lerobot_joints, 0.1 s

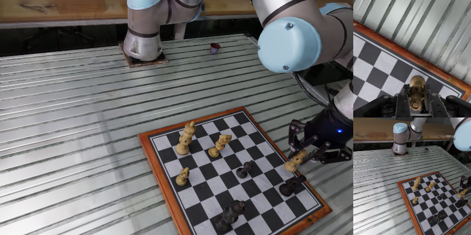R joints 94 -62 91 -119 -90 64, 632 178 92, 0 0 -100, 87 50 0, 25. Camera 722 -272 500, -55 39 -74, 42 89 16
{"j1.pos": 93.9, "j2.pos": -62.4, "j3.pos": 90.9, "j4.pos": -119.3, "j5.pos": -90.2, "j6.pos": 64.3, "grip.pos": 28}

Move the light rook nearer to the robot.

{"j1.pos": 91.9, "j2.pos": -73.6, "j3.pos": 106.8, "j4.pos": -124.0, "j5.pos": -90.3, "j6.pos": 62.3, "grip.pos": 0}
